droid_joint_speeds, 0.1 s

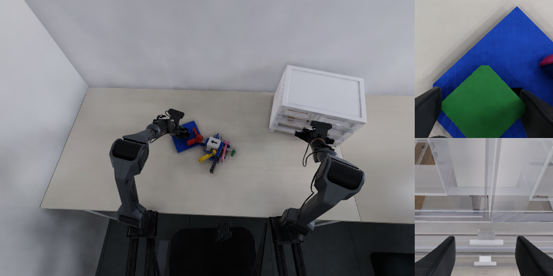R joints -32 103 -43 -28 -22 21, 413 -446 110, 79 -18 -58, -23 -97 -1, 53. L joints -16 117 -66 -13 20 20, 433 185 38, 39 -15 -91, -36 -93 0, 69. Camera -93 13 992, 46 2 -89, 3 -100 -1

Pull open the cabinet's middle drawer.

[0.03, 0.00, 0.02, 0.17, -0.02, -0.17, 0.80, 0.00, 0.00, 0.00, 0.00, 0.00, 0.00, 0.30]
